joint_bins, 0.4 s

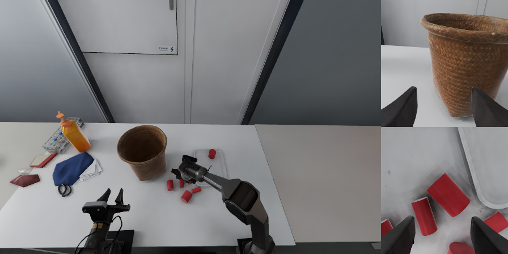R joints 52 115 -83 -12 55 70, 315 -12 79, 23 -2 -97, -28 -96 -4, 56. L joints -2 3 -1 3 11 -11, 191 297 212, 99 0 -15, 1 -100 4, 53. Camera -59 -5 897, 68 -2 -73, 0 -100 3

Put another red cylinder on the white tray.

172 128 132 110 156 226 143 128 128 128 128 128 128 137
